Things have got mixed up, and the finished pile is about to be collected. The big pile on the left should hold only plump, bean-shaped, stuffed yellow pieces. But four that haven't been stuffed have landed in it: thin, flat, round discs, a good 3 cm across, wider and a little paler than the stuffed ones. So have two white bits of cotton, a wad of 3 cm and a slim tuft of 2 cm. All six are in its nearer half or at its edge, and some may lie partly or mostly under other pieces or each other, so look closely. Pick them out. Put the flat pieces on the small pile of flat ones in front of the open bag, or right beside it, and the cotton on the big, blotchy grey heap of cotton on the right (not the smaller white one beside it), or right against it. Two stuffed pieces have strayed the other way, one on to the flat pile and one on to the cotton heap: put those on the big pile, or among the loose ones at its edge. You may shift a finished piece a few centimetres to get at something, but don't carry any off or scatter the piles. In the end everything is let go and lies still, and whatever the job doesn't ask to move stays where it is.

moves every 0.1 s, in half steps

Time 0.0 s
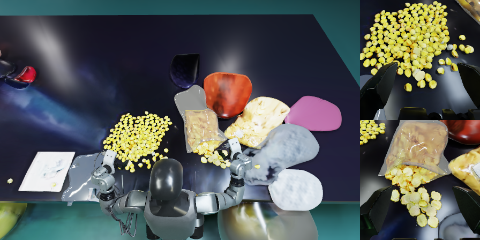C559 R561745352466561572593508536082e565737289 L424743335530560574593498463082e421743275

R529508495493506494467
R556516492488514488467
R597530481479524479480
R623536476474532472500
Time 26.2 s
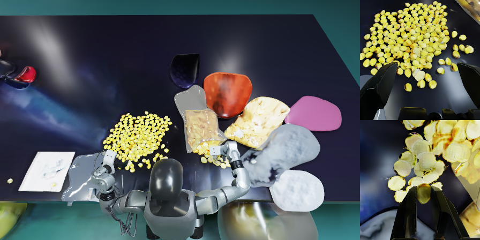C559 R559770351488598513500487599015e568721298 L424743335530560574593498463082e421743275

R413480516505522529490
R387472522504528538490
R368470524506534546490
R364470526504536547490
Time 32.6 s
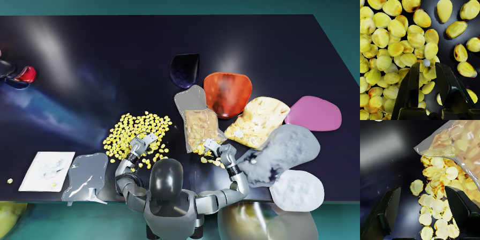C559 R538759350450581529551501586059e568726295 L455778362527594521562500422020e432735312

L503524501
L499514498
L498506496498500501486
L498506496497500499486
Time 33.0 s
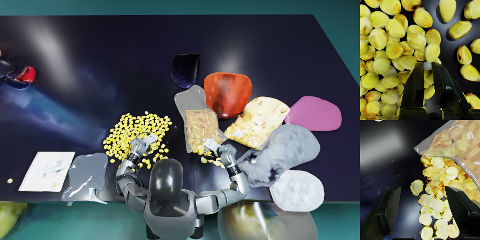C559 R538759350450581529551501586059e568726295 L455780363527594521563500422008e433736312

L498506496498500501494
L501504497
hold
hold
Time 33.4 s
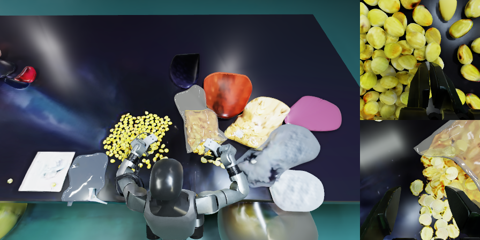C559 R538759350450581529551501586059e568726295 L455780362527594520563499422003e433736312

hold
L500474500
L500450500
L500432500
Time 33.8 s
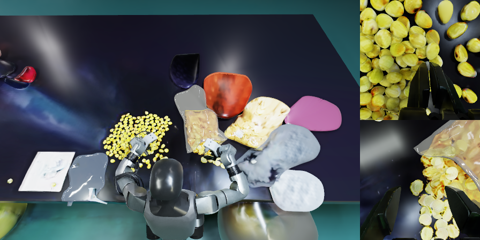C559 R538759350450581529551501586059e568726295 L454775363526594521563500422003e432734312

L501432497
L503458497
L503482497
L503498497
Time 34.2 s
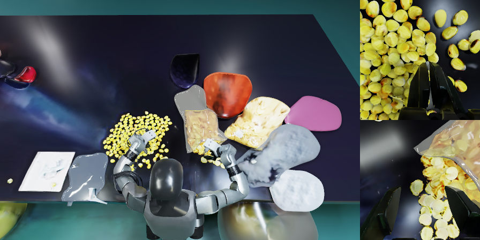C559 R538759350450581529551501586059e568726295 L454768362525594521563501422003e431730314

L504496498
L502496499
hold
hold
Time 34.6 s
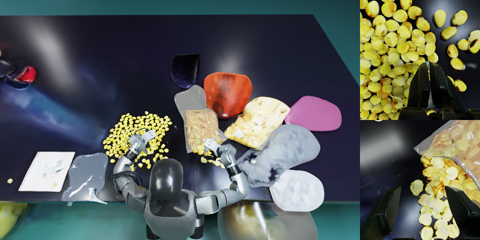C559 R538759350450581529551501586059e568726295 L454768362525594521563500422003e431730314

hold
hold
hold
L527502496503508492500
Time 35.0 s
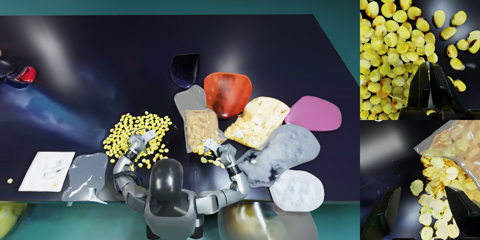C559 R538759350450581529551501586059e568726295 L455768362526594521562500422003e431730314

L555502490507518486500
L593508481513530476500
L615510477517538470500
L631520474519542465500
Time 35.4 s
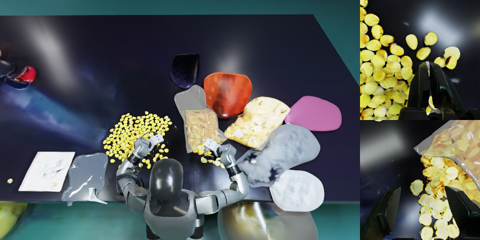C559 R538759350450581529551501586059e568726295 L471770358543588520547497412003e434737312

L632526476519542465500
L612532479516534473500
L587532484515526480500
L564538486508514490500
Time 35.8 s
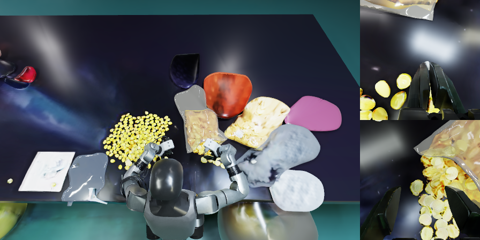C559 R538759350450581529551501586059e568726295 L490776354561577517529498404003e440745309

L553542486503508497500
L532540492
L515538495
L505526496
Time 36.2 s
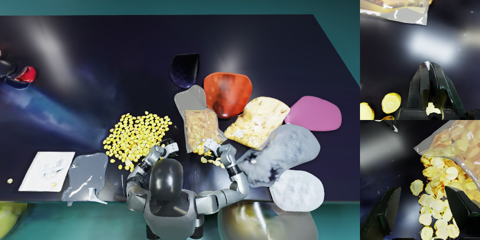C559 R538759350450581529551501586059e568726295 L495781353562577516527498404003e444747308

L505514496
L502508495501500502514
L502506495501500502514
L504506494501502502508
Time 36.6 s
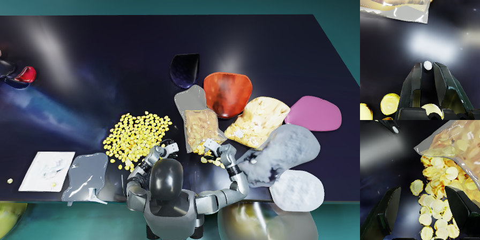C559 R538759350450581529551501586059e568726295 L495782353562577517528499404016e444748308

L504506494
L503504497
hold
hold
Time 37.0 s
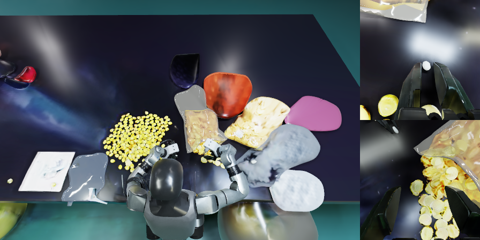C559 R538759350450581529551501586059e568726295 L495782353561577516527499404016e444748308

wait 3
L494476496
L487452495
L458446491502506508530
L437450487504516518530
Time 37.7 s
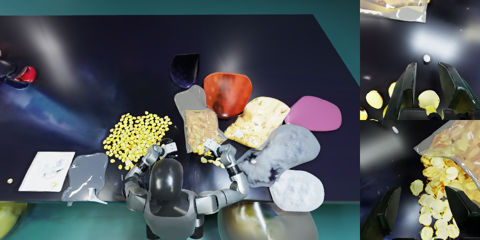C559 R538759350450581529551501586059e568726295 L490776352558580517524503403036e439745308

L411460480506526528517
L401468473507534534500
L394474472509536538500
L393476475510538540500
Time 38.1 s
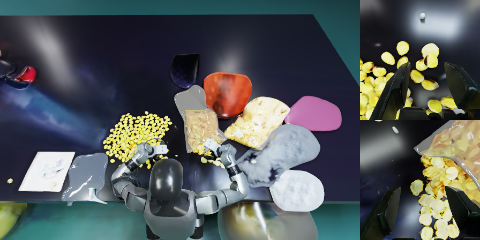C559 R538759350450581529551501586059e568727295 L471771348541590511505510401046e427735306

R478508504497496495469 L398482479511540537500
R456514505496490491469 L403490481512542534500
R423528505494482483482 L417496483509546529500
R405542504492478477500 L426498488508548527500
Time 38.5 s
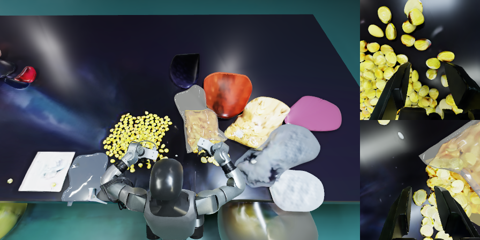C559 R528761351451584523544500590029e564727302 L454770344524597507475514404046e419727301

R392548504490474474500 L430500493509548524500e477458480
R392552504488474470500 L427504490507548525500e481458478
R396554504488476470500 L428508487506548523500
R401552506490476469500 L431510488506550522500
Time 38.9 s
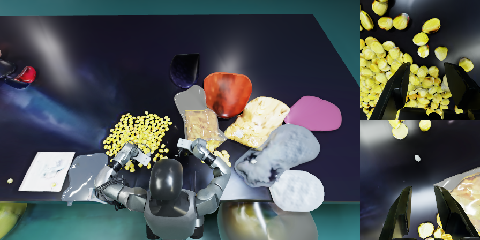C559 R506768352460591510527501596029e549728315 L442771341512599507446512417046e416721297

R424544507492482473500 L425510491507548525500
R442536509496486478500 L424510489507548525500
R472522506498492486500 L426510488507544525500
R492510506500496491500 L431508488505542524500
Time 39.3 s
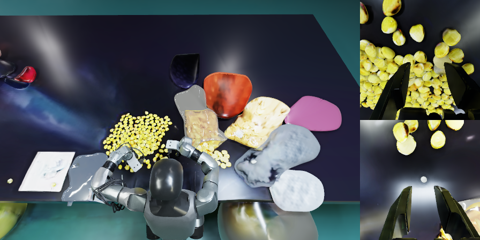C559 R496773353469595504520502598029e536727320 L431773339500599510422506438046e414718294

R500500504 L444506493504532518500
R495498503 L453504493502524514500
R495496503 L468500497502510508500
R495496503 L479498499
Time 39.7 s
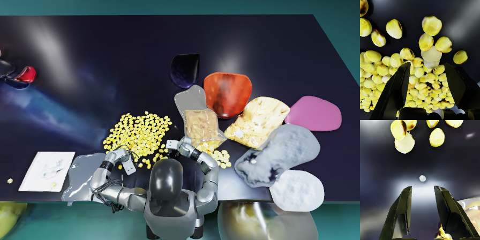C559 R496773353470595504520502598029e536727320 L425774338495599512413501451046e414717294

R496498502 L487498500
L489498501
L487496501
L487496501
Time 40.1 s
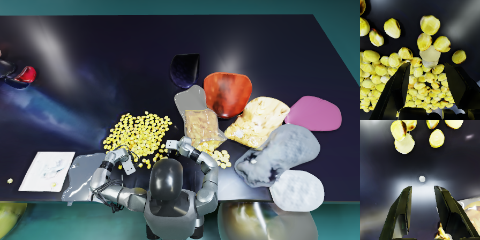C559 R496773354471596504519501598029e535726321 L425774338494599512413501450046e414716294

L492498502
L496498502
L496498502
L498498501
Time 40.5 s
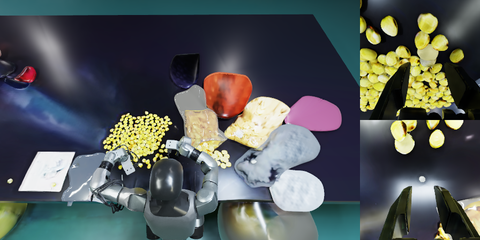C559 R496773354471596504519501598029e535726321 L424774338493599512414500449046e414716294

hold
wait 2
R498518501499492489500 L498520501500506500500
R496538500498486477500 L495542503500510500500
R497546499498486477500 L492550502499510503500
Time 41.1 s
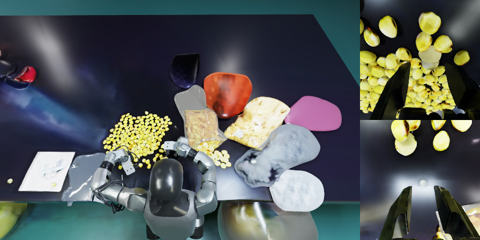C559 R494777353477597503513500599029e531726321 L424778339495599513412502452046e414718294

R505544502498490481500 L491546500499508503500
R506538504499496489500 L491538500
R503534503499498494500 L493534499
R503522503 L495522498
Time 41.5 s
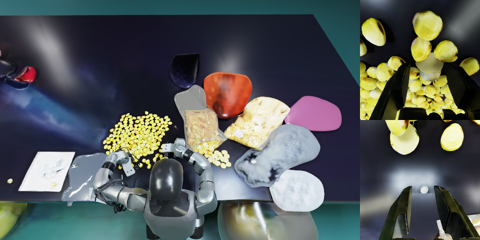C559 R494783354483599501509501600029e527728321 L423784340495599514411502454046e415722295

R504514500 L498512496
R504506500499502498477 L498506496498500501480
R504504498500500500477 L500506496498500501480
R504504498500500500490 L503506497498500501489
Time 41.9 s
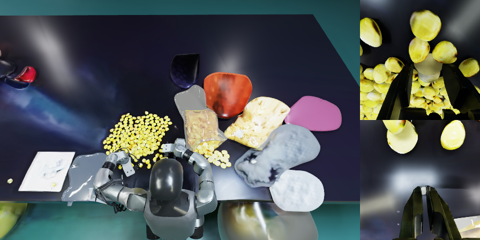C559 R494783354484599501510501600005e526728321 L422785340494599514411501454037e415722296

R504504498 L503506497498500501489
L503506497498500501489
L503504497
R502476499 L503480497
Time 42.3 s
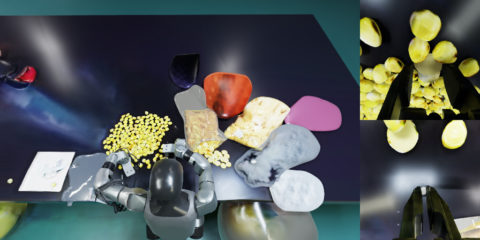C559 R494783354484599501510500600005e527727321 L422785339493599513411500454037e415721295

R502450499 L503454497
R499432498 L506432499
R495430494 L509424505
R495456494 L509450505
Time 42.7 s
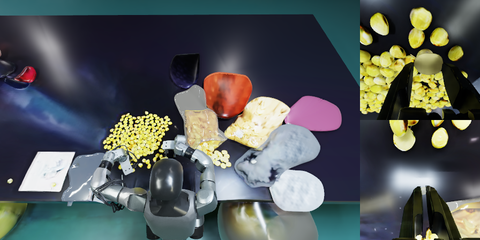C559 R495773355484599503509499600005e529723322 L422775339492599512412499453037e414717294

R497482493 L508474503
R497496495 L506490504
R498496496 L504490505
L503490505
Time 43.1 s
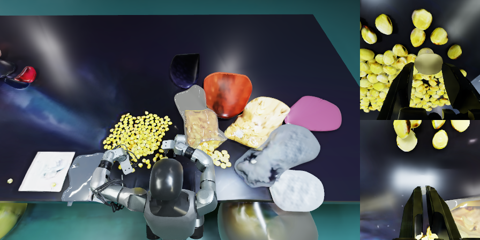C559 R494772354484599502509499600005e529722323 L422774339493599512411500453037e414716294

L503490505
L503494505
L502496504
hold
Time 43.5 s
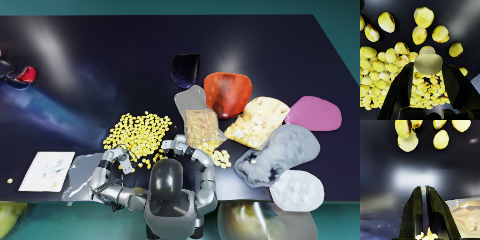C559 R494771354484599501510500600005e530722323 L422773339494599513411500454037e414716294

hold
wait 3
R521494503503508505500 L515498500497494493490
R543486507505518511500 L531496501494488487490
R574474507509530520500 L559494503487476477490
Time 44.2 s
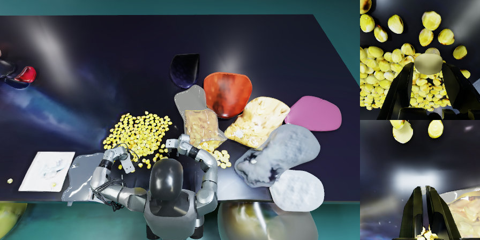C559 R501770355480598504518499598005e536723321 L426772340498599511413503450037e414717295

R588466510514536526500 L577492504485466472490
R603458512517542532500 L593490501480460465490
R600454511520542535500 L596488502479456464490
R608456509522544534500 L600488502478456462490
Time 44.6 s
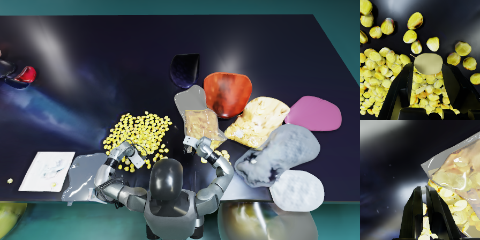C559 R522765355468593519545497589005e555725312 L442770341517599501429513431037e416720299

R612458509521546532500 L598488503476456463490
R622462505522550523500 L599488505478456462490
R631466501521552517500 L601488508479456464490
R639476491518554511500 L612488509483456464490
